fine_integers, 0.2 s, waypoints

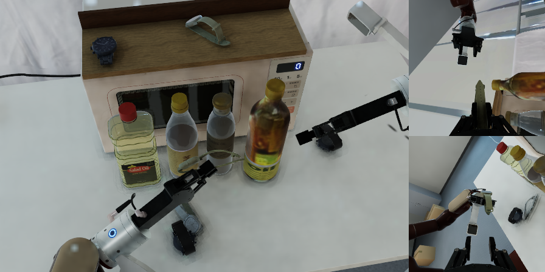R 473 -130 302, -3 92 -38, 53 -31 -79, 30. L 488 14 231, 33 -86 40, 32 -29 -90, 14. Camera 110 90 833, 59 -11 -80, -18 -98 0
47277,-13013,30227,-18942,-5691,-3344,2987,48802,1437,23066,-1326,15034,-22046,1389

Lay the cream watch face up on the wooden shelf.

47287,-13156,30148,-19120,-5690,-3351,2894,47185,-2884,24953,986,14451,-21881,0
